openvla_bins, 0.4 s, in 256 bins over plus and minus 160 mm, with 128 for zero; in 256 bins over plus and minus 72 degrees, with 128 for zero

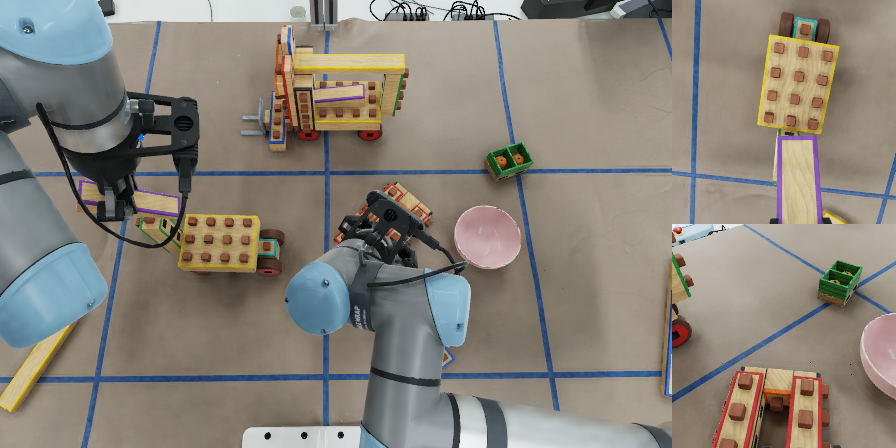R 97 18 754, 39 -21 90, 78 59 -20, 44. L -274 -36 572, -23 37 90, 13 93 -35, 31. Camera 805, 0 -35 -94

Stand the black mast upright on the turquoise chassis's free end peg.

128 128 128 128 128 127 126 129 128 128 128 128 128 1
